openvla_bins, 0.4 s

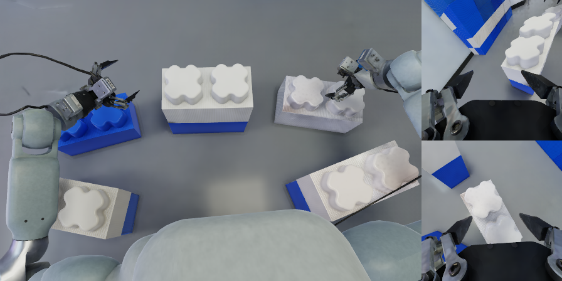R 420 -195 1002, -25 -8 97, 56 -82 8, 101. L -241 -191 860, 56 -56 61, 55 80 24, 101. Camera 1205, 0 -25 -97

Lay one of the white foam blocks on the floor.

168 141 155 97 151 70 255 170 123 121 132 99 198 255
